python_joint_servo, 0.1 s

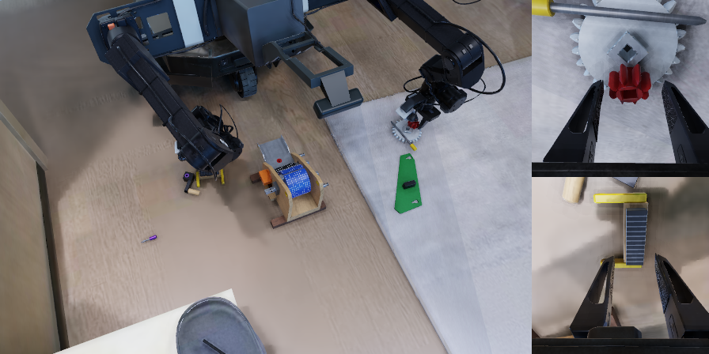R joints 31 115 -21 -70 -37 118, 112 -219 68, -5 -15 -99, -96 27 1, 36. L joints 24 111 -40 -50 -27 88, 204 445 49, 1 -8 -100, -99 -16 0, 48. Camera 806 -337 1129, -47 20 -86, 39 92 0
right.servo_j([0.545, 2.014, -0.374, -1.220, -0.645, 2.055])
right.gripper.move(0.036)
left.servo_j([0.418, 1.930, -0.696, -0.878, -0.478, 1.538])
left.gripper.move(0.048)

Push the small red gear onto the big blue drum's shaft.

right.gripper.move(0.037)
left.servo_j([0.410, 1.937, -0.706, -0.885, -0.471, 1.534])
